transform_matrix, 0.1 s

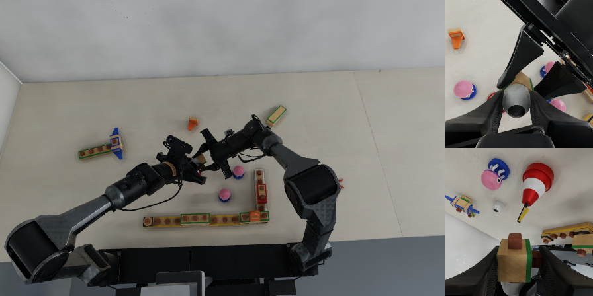R 289 1 146, -12 76 -64, -82 -44 -37, 43. L 275 22 172, 44 -44 -78, -57 -81 14, 30. Camera -40 -48 1013, 40 -3 -92, -5 -100 1
right matrix: 0.561 -0.819 -0.120 0.289 -0.480 -0.440 0.759 0.001 -0.674 -0.368 -0.640 0.146; gripper: 0.043
left matrix: 0.691 -0.570 0.444 0.275 -0.384 -0.810 -0.443 0.022 0.612 0.136 -0.779 0.172; gripper: 0.030

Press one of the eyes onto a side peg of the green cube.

right matrix: 0.560 -0.820 -0.120 0.289 -0.481 -0.439 0.759 0.001 -0.675 -0.367 -0.640 0.146; gripper: 0.058
left matrix: 0.689 -0.572 0.446 0.276 -0.382 -0.809 -0.447 0.024 0.616 0.138 -0.775 0.172; gripper: 0.000
